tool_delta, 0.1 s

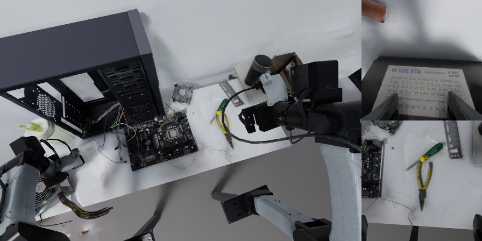R 225 452 208, -17 88 45, 94 0 34, 98. L -480 694 47, -29 95 -7, 59 12 -80, 45. Camera 771, 0 93 37, 100 0 0

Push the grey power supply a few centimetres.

R503506523498496508499 L510497484500500499499
